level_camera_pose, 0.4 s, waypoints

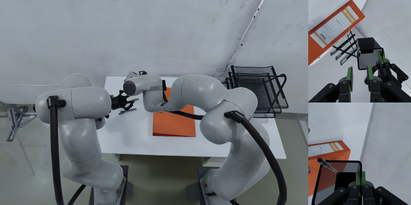R -28 946 651, 24 75 61, -20 -58 79, 3. L -117 985 565, 90 14 41, -24 -63 74, 30. Camera 1144, 0 88 47, 100 0 0
R493737413524575561480442579003 L471746391590514541476437574030

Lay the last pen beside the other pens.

R493737413524575561480442579000 L485750398590514541476437574030
